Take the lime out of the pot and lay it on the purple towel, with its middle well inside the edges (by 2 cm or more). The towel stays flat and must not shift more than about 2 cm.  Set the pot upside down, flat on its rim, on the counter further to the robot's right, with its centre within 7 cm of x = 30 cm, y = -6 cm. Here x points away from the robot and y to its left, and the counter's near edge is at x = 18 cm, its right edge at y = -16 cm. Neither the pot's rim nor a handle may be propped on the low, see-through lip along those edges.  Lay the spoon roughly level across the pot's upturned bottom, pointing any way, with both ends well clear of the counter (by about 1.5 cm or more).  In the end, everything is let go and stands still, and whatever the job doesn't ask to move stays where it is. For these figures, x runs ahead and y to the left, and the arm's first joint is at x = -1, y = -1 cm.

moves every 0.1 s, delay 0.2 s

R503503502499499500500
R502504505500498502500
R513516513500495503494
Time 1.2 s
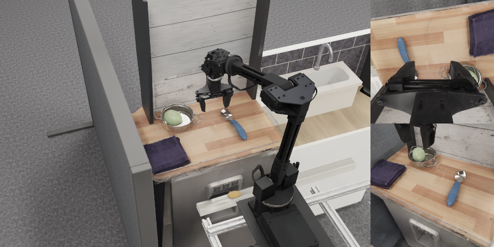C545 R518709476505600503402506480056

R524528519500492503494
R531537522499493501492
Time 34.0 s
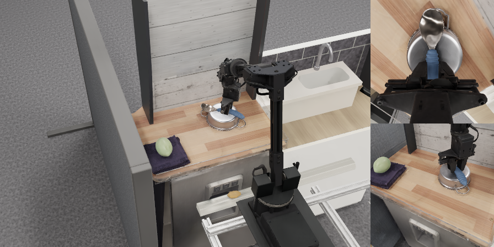C545 R529734498501600499535500594020

hold
hold
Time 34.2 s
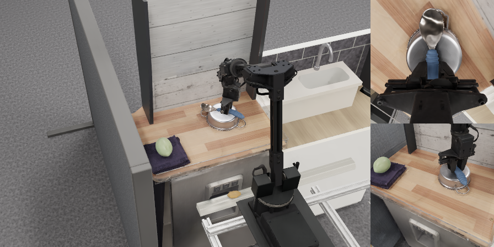C545 R529734498500600499535500594020

R500501499499500500519
R500500499500500500519
R500499500500500500513
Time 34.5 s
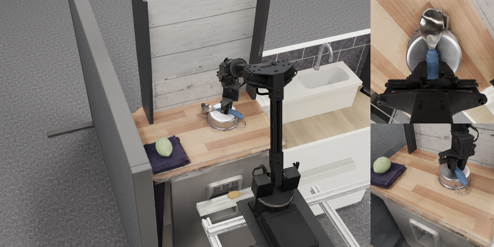C545 R529735498501600499535501594025

R499496501
R499496501
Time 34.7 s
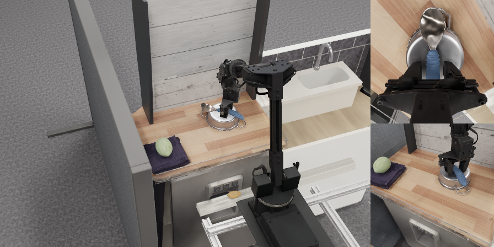C545 R529735498501600498535502594037

R500497500
hold
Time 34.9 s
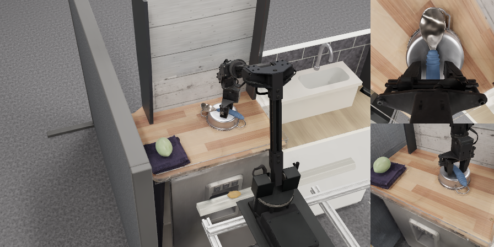C545 R529735498501600498535502594038

R500495500
R500492500
R502479500
R504467500
R510455500
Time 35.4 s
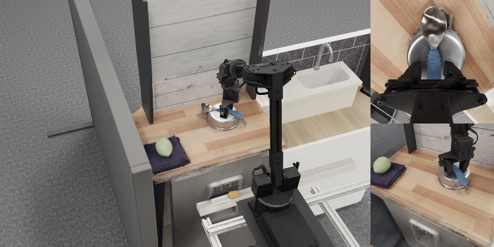C545 R529734497502600494535505594038

R516450498
R515462498
